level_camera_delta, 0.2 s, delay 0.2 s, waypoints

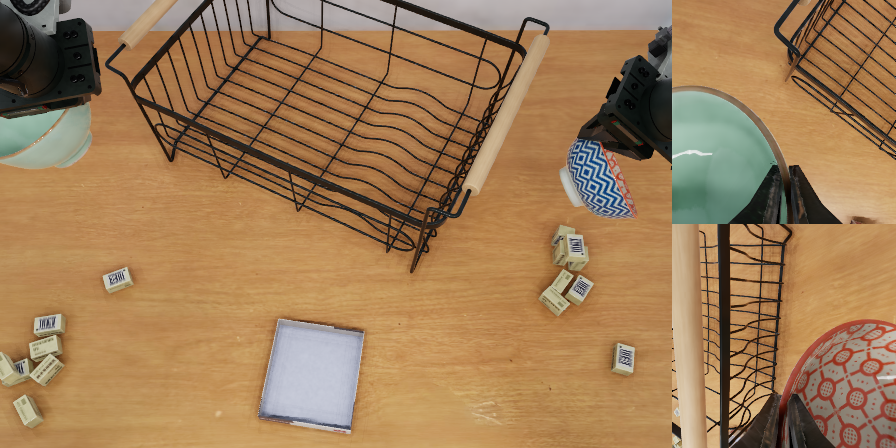R 274 515 402, -37 85 38, 80 50 -33, 5. L -255 455 407, 3 89 46, 98 -11 14, 6. Camera 721, 0 87 49, 100 0 0

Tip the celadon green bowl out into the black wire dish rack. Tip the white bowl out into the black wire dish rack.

R490450500515475433495 L580480570521534550494
